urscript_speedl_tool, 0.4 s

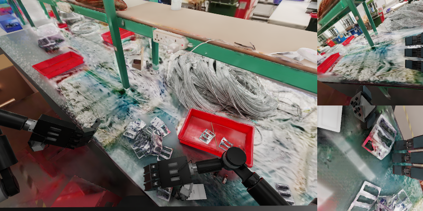R 27 751 204, 8 99 11, 86 -1 -51, 75, tips -112 -52 139, -131 -138 133, -105 -157 136, -81 -177 130. L -424 570 421, -31 35 89, 95 5 31, 114, tips -111 41 144, -161 174 130, -136 197 129, -109 215 122. Base. Camera 768, -1 72 70, 100 1 0

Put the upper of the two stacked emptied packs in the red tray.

speedl(in_tool([0.000, 0.004, 0.006, 0.19, -0.10, 0.01]), a=5) # right
rq_move(135) # right
set_thumb([0.001, -0.009, -0.005]) # right
set_index([0.022, 0.026, 0.000]) # right
set_middle([0.035, 0.045, -0.002]) # right
set_ring([0.033, 0.046, -0.004]) # right
speedl(in_tool([0.000, 0.000, 0.000, 0.00, 0.00, 0.00]), a=5) # left
rq_move(0) # left
set_thumb([0.000, 0.000, 0.000]) # left
set_index([0.000, 0.000, 0.000]) # left
set_middle([0.000, 0.000, 0.000]) # left
set_ring([0.000, 0.000, 0.000]) # left
set_base([0.000, 0.000, 0.000])
